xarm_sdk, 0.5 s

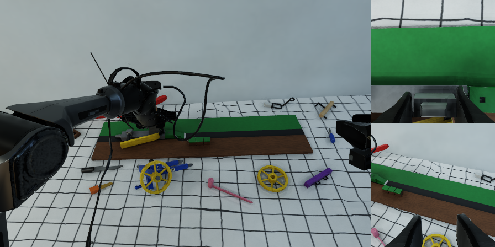R 241 -209 291, 86 30 -42, 33 -94 1, 26. L 489 145 67, 49 2 -87, 0 -100 -2, 31. Camera -9 26 550, 72 3 -70, 0 -100 -5
right.set_servo_cartesian([240.7, -209.0, 291.0, 178.2, -65.1, 21.0])
right.set_gripper_position(222)
left.set_servo_cartesian([489.0, 144.7, 67.0, -178.4, -29.2, -0.7])
left.set_gripper_position(261)

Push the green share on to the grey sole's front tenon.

right.set_servo_cartesian([240.6, -208.9, 291.1, 178.3, -65.1, 21.0])
right.set_gripper_position(228)
left.set_servo_cartesian([488.5, 145.5, 65.1, -178.3, -28.7, -0.7])
left.set_gripper_position(360)
